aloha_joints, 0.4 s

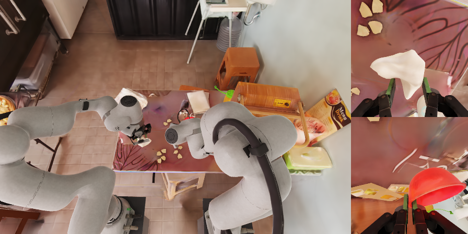R joints 17 7 11 -149 -81 143 -15, 438 -135 93, 49 -40 -77, 82 51 25, 5. L joints -97 -47 93 -150 65 128 105, 390 181 90, -2 -3 -100, -35 93 -2, 48. Camera -106 -15 1124, 52 0 -85, 2 -100 1
[-1.685, -0.827, 1.620, -2.618, 1.140, 2.233, 1.827, 0.56, 0.300, 0.115, 0.190, -2.602, -1.416, 2.490, -0.254, 0.06]

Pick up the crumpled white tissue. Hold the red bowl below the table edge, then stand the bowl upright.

[-1.663, -0.818, 1.597, -2.626, 1.111, 2.217, 1.851, 0.09, 0.290, 0.110, 0.201, -2.604, -1.405, 2.487, -0.264, 0.00]
